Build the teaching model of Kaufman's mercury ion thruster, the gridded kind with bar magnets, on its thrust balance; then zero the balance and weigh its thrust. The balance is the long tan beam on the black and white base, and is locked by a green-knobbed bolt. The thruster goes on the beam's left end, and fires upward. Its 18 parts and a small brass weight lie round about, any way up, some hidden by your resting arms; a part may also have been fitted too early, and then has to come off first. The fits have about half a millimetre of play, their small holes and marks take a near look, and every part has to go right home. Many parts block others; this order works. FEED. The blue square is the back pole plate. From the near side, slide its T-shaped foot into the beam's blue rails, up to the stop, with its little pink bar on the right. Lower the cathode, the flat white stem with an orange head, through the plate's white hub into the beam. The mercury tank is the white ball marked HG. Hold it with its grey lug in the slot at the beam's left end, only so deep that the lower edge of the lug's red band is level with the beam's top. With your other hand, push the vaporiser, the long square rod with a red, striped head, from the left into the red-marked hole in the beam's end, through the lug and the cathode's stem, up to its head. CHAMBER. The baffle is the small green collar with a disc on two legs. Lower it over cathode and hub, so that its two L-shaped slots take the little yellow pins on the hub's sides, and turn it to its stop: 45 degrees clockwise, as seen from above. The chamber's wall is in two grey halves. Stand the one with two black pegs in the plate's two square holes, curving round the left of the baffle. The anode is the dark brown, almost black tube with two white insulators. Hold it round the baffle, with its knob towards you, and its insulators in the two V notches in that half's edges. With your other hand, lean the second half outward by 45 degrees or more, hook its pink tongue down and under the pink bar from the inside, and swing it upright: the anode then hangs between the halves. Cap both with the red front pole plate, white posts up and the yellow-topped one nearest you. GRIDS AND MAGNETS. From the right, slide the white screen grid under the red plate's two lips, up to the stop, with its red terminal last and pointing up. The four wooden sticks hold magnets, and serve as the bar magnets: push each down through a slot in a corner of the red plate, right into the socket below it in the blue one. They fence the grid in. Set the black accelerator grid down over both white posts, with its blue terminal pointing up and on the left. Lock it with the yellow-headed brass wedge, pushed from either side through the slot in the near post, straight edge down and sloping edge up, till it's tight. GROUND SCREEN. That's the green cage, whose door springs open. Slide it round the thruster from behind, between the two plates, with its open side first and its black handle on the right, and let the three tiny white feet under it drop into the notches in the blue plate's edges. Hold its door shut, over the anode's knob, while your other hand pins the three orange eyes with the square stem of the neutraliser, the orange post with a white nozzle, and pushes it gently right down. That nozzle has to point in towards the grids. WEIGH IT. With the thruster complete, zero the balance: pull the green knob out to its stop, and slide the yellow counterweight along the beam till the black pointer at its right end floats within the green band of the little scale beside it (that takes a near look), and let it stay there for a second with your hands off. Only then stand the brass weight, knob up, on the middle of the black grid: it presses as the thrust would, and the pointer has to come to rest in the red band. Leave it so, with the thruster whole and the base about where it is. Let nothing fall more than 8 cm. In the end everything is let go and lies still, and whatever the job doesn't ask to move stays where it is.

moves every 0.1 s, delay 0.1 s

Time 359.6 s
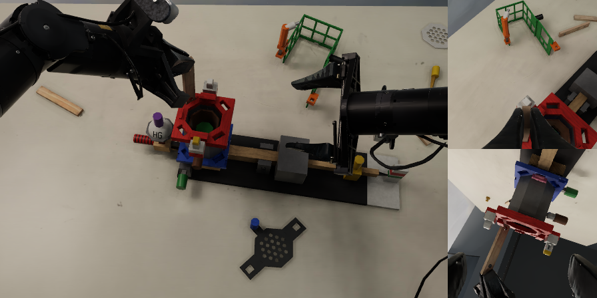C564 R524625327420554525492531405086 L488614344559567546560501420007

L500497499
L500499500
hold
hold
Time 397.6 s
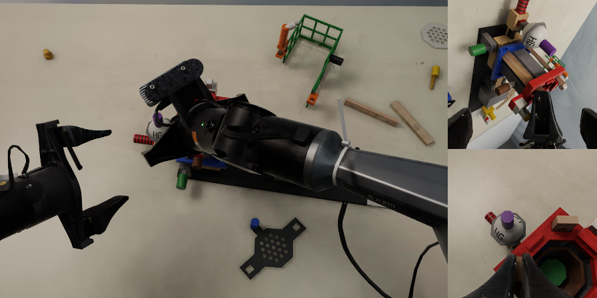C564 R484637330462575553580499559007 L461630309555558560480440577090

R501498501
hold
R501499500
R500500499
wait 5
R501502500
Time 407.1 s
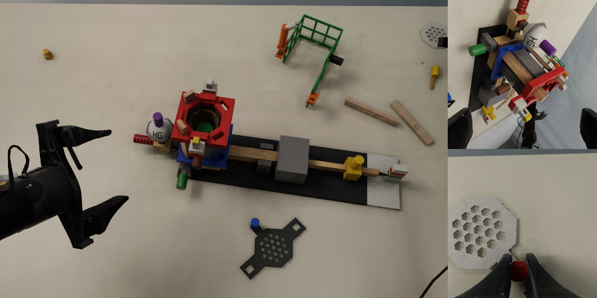C564 R630674404503573568600501495013 L461630309555558560480440577090

R502465498
R498452500
R493444503502499499490
R476446505501497499490
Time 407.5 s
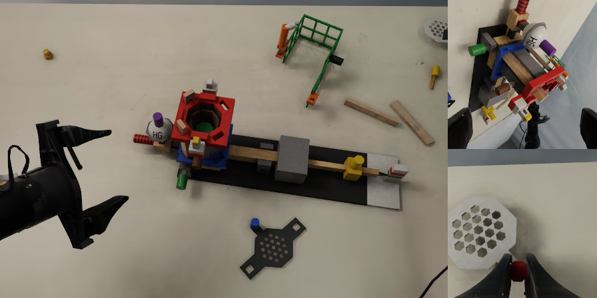C564 R629666403502575567600502495013 L461630309555558560480440577090

R461452505501496499490
R443461504500494499490
R435468502499493499490
R433474497499492500490
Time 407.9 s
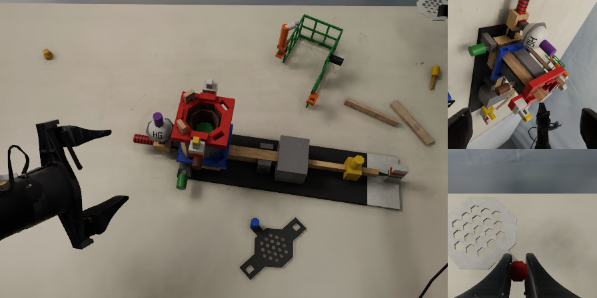C564 R616651404499574567600501500013 L461630309555558560480440577090

R434476493499492500490
R435476489499492499490
R436474488500493499490
R437474484500493498490
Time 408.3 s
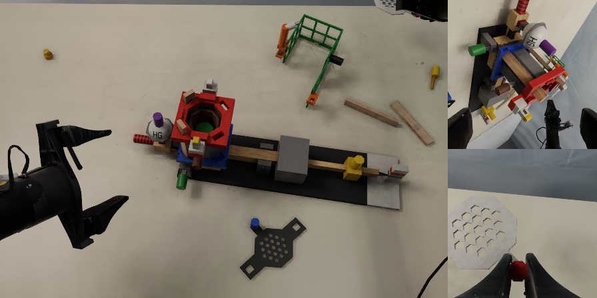C564 R592645401491576565599502511013 L461630309555558560480440577090

R438474482501493499490
R440475478501493499490
R440475476501493499490
R442476473502493499490
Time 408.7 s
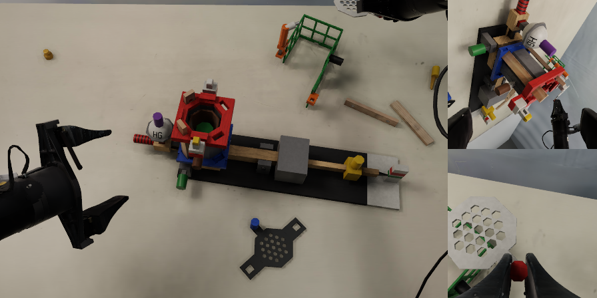C564 R570638393486577562598502520013 L461630309555558560480440577090

R444476470502493499490
R446477467503492499490
R447478465503492499490
R449478461503492499490
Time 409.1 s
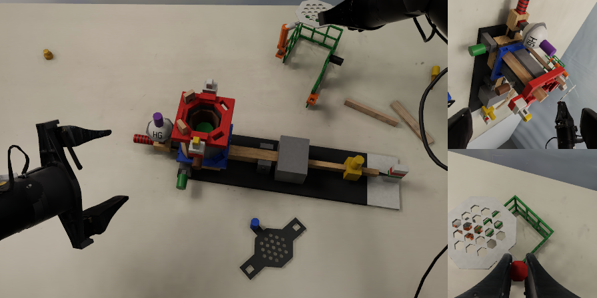C564 R551633382480578560595501530013 L461630309555558560480440577090

R450479458503492499490
R453480455504492500490
R456481453504492500490
R460483450504491500490
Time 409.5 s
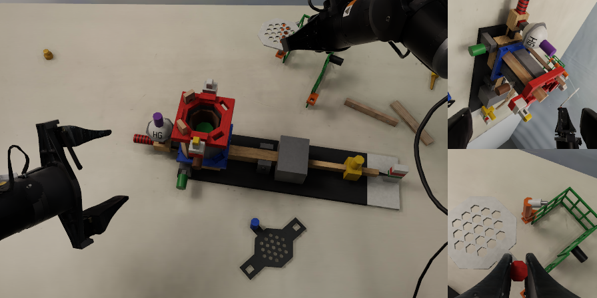C564 R534628365475578558592500540013 L461630309555558560480440577090

R462484448504491501490
R466486445504490501490
R469487444504490501490
R476498452504491501490
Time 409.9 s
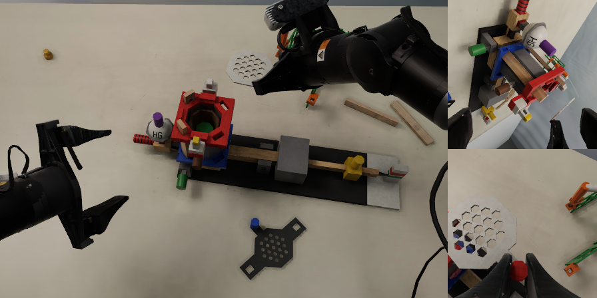C564 R521624346468577555586499551013 L461630309555558560480440577090

R482508460504493502490
R488520477503496502490
R493526490503498502490
R496521499503499502490
